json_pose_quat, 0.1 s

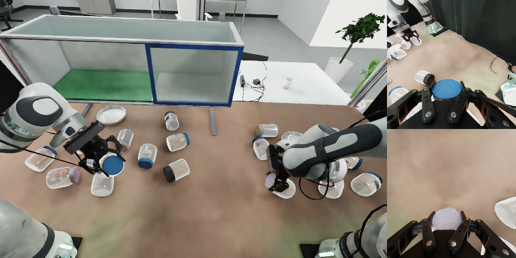R 277 -328 82, 2 21 -98, 99 -15 -2, 72. L 226 307 241, -28 -59 -76, -80 58 -16, 70. Camera -144 34 822, 71 -1 -71, 2 -100 3
{"right": {"position": [0.277, -0.328, 0.082], "rotation": [0.075, -0.755, -0.647, -0.076], "gripper": 0.072}, "left": {"position": [0.226, 0.307, 0.241], "rotation": [0.270, 0.404, -0.846, 0.222], "gripper": 0.070}}

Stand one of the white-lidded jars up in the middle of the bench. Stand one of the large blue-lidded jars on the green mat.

{"right": {"position": [0.280, -0.321, 0.101], "rotation": [0.108, -0.749, -0.643, -0.118], "gripper": 0.061}, "left": {"position": [0.235, 0.337, 0.277], "rotation": [0.250, 0.465, -0.800, 0.286], "gripper": 0.056}}
